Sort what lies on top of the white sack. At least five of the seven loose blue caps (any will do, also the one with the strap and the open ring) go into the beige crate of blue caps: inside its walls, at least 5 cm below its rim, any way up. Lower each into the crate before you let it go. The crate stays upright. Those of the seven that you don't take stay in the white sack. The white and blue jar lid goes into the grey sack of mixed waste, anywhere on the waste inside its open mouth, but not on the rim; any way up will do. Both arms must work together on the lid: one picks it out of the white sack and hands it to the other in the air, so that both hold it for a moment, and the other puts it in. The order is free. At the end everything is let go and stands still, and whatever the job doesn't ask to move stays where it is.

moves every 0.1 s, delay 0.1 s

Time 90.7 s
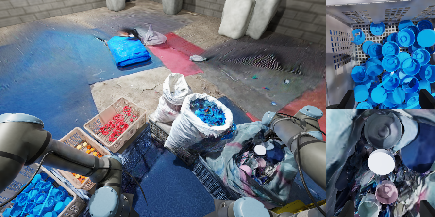C548 R676706357500600500588500452087 L286721285500600500553500585087

hold
hold
hold
hold
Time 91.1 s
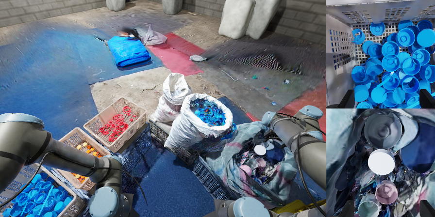C548 R676706357500600500588500452087 L286721285500600500553500585087

done
